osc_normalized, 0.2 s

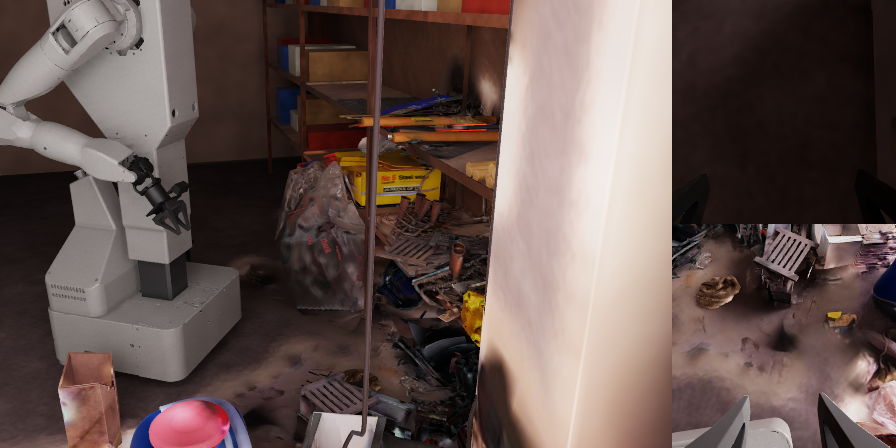R 241 -242 592, 67 -10 -74, -14 -99 0, 42. L -138 352 160, 49 0 -87, 1 -100 0, 89. Base. Head 0 55. Camera 1156 -1723 1222, -27 90 -34, 96 29 0

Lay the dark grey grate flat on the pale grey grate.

[0.000, 0.000, 0.000, 0.000, 0.000, 0.000, 0.05, 0.009, 0.040, 0.007, 0.013, -0.006, -0.005, -0.98, 0.062, 0.001, 0.012, 0.000, 0.000]
